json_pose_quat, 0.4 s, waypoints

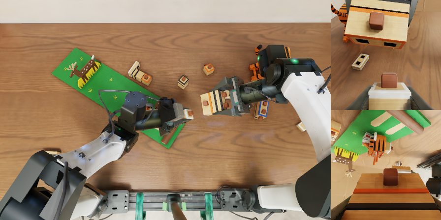R 285 -118 207, -1 78 -63, -98 -12 -13, 63. L 260 -37 164, 19 -95 -26, -98 -19 -3, 31. Camera 65 33 784, 33 -1 -95, -1 -100 0
{"right": {"position": [0.285, -0.118, 0.207], "rotation": [0.327, -0.695, 0.576, 0.280], "gripper": 0.063}, "left": {"position": [0.260, -0.037, 0.164], "rotation": [0.377, 0.607, -0.513, 0.475], "gripper": 0.031}}

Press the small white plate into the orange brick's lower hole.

{"right": {"position": [0.278, -0.102, 0.216], "rotation": [0.341, -0.668, 0.590, 0.299], "gripper": 0.023}, "left": {"position": [0.261, -0.037, 0.164], "rotation": [0.377, 0.608, -0.512, 0.476], "gripper": 0.000}}
